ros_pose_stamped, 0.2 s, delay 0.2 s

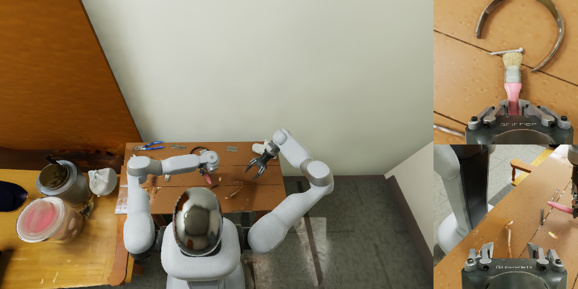R 411 -264 144, -41 57 -71, 81 58 -1, 56. L 484 -8 29, 23 9 -97, 37 -93 0, 18. Camera -175 -31 1391, 54 -3 -84, -3 -100 2
right_pose: {position: {x: 0.4107, y: -0.2641, z: 0.1440}, orientation: {x: -0.425, y: -0.821, z: -0.172, w: 0.341}}
right_gripper: {position: 0.0563}
left_pose: {position: {x: 0.4837, y: -0.0078, z: 0.0290}, orientation: {x: -0.975, y: -0.187, z: -0.121, w: 0.025}}
left_gripper: {position: 0.0181}

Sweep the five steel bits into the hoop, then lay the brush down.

right_pose: {position: {x: 0.4107, y: -0.2642, z: 0.1439}, orientation: {x: -0.425, y: -0.821, z: -0.172, w: 0.341}}
left_pose: {position: {x: 0.4894, y: 0.0172, z: 0.0292}, orientation: {x: -0.979, y: -0.169, z: -0.116, w: 0.019}}
left_gripper: {position: 0.0000}
